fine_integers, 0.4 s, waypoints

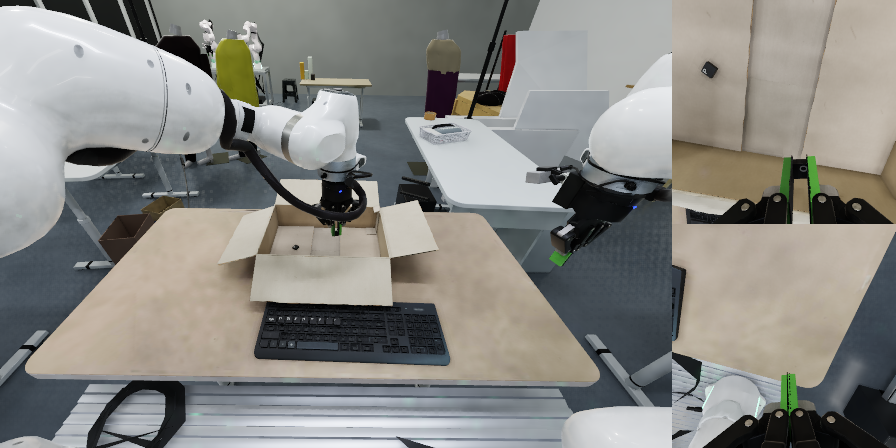R 314 -474 214, 0 0 -100, 34 -94 0, 0. L 496 -29 130, 2 0 -100, 21 -98 1, 14. Camera -53 -23 574, 79 -1 -61, 0 -100 2
31383,-47410,21384,-30931,-5491,-43,0,49628,-2882,12986,31207,3324,286,1430

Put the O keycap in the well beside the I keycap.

31379,-47389,21370,-30919,-5497,-50,40,44694,-3334,14409,30427,7687,397,8
